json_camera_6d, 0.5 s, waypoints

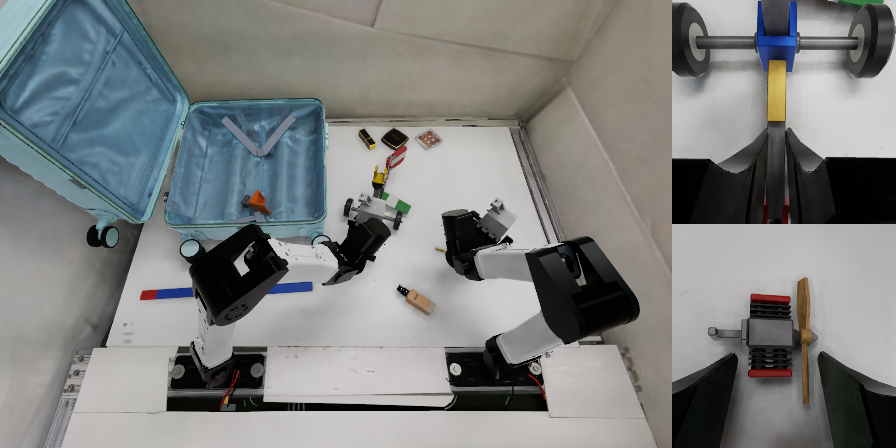R 384 46 934, 66 -28 70, 67 64 -38, 68. L 78 36 933, 27 -41 87, 95 28 -16, 14. Camera 850, -1 -51 -86
{"right": {"position": [0.384, 0.046, 0.934], "rotation": [0.336, -0.720, -0.608, 0.672, 0.635, -0.381], "gripper": 0.068}, "left": {"position": [0.078, 0.036, 0.933], "rotation": [0.176, -0.868, -0.464, 0.948, 0.277, -0.158], "gripper": 0.014}}

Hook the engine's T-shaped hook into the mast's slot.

{"right": {"position": [0.383, 0.048, 0.935], "rotation": [0.338, -0.728, -0.596, 0.677, 0.628, -0.384], "gripper": 0.015}, "left": {"position": [0.077, 0.035, 0.933], "rotation": [0.177, -0.867, -0.465, 0.950, 0.275, -0.151], "gripper": 0.000}}
